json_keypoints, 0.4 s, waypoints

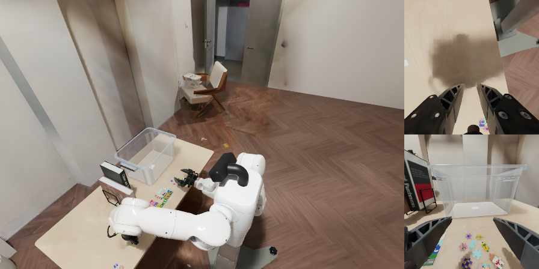R 482 -174 100, 100 3 -9, 3 -100 -4, 86. L 432 304 40, 0 -1 -100, -98 19 0, 23. Camera -158 501 1169, 43 -67 -61, -84 -54 0
{"right": {"points": [362.4, -178.1, 111.5, 480.1, -121.2, 102.3, 483.4, -226.9, 98.5]}, "left": {"points": [432.2, 304.6, 160.4, 411.4, 307.9, 40.3, 453.6, 299.6, 40.4]}}

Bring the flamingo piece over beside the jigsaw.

{"left": {"points": [431.5, 436.4, 142.2, 408.1, 440.9, 22.7, 449.9, 433.6, 21.8]}}
